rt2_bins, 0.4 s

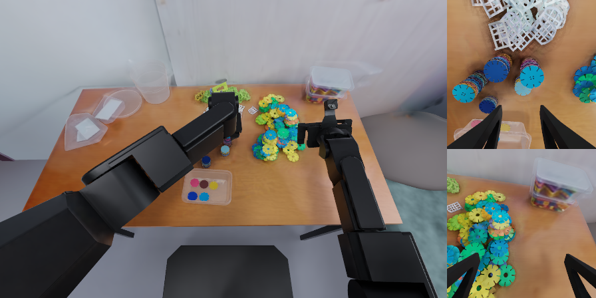R 605 -278 130, 85 -10 -52, -2 -99 17, 99. L 579 21 94, 6 -1 -100, 5 -100 2, 44. Base. Camera 219 25 641, 50 0 -87, 0 -100 0

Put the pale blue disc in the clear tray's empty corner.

0 128 128 128 128 128 128 1 126 128 123 131 126 157 141 128 128 128
